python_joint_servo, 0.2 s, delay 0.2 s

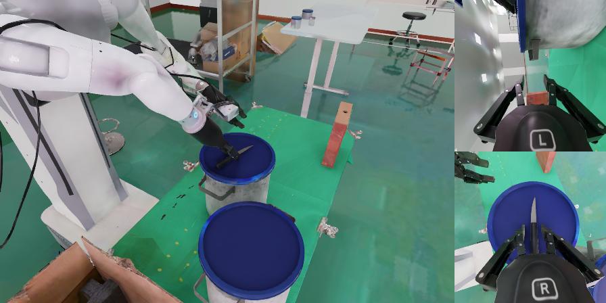R joints 118 -84 -116 66 -57 -36 57, 461 155 270, 14 57 -81, 97 -24 0, 43. L joints -4 51 -7 -32 15 78 139, 367 392 233, 94 -29 -18, -17 6 -98, 50. Camera 817 -427 841, -42 65 -64, 84 54 0
right.servo_j([2.066, -1.468, -2.031, 1.147, -0.998, -0.622, 1.002])
right.gripper.move(0.043)
left.servo_j([-0.072, 0.887, -0.127, -0.566, 0.257, 1.353, 2.432])
left.gripper.move(0.050)

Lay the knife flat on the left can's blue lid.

right.servo_j([2.173, -1.364, -1.929, 1.243, -0.981, -0.798, 1.026])
right.gripper.move(0.044)
